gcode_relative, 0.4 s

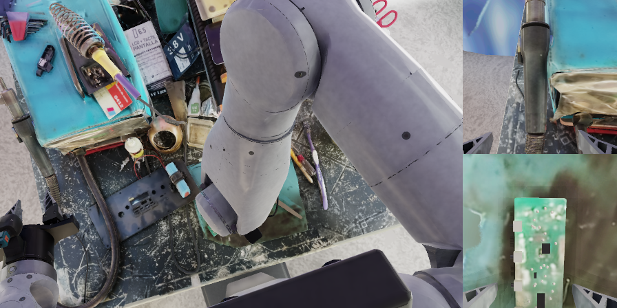R 188 -11 16, 0 0 -100, -95 -30 0, 39. L 296 299 178, 81 4 -58, 4 -100 -1, 46. Camera 104 21 908, 22 -7 -97, -32 -95 0

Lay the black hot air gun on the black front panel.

T1 G91 G1 X0.5 Y0.5 Z11.7 A0.0 B0.0 C0.0 S39.6
T2 G91 G1 X12.7 Y0.3 Z-12.4
